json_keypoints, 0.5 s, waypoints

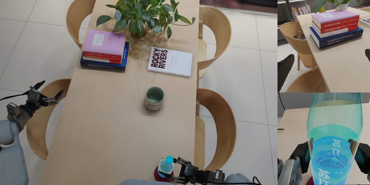R 242 -72 118, 23 93 -28, 97 -24 1, 58. L 544 460 161, 89 -36 -27, -37 -93 1, 100. Camera 33 30 1166, 46 3 -89, 11 -99 2
{"right": {"points": [214.5, -184.0, 152.4, 204.5, -63.0, 118.1, 280.2, -81.8, 118.5]}, "left": {"points": [436.9, 502.6, 193.7, 521.9, 403.8, 161.7, 566.4, 515.6, 161.0]}}

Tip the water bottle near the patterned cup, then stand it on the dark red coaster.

{"right": {"points": [208.6, -187.3, 135.8, 218.4, -71.1, 101.5, 254.9, -80.3, 101.6]}}
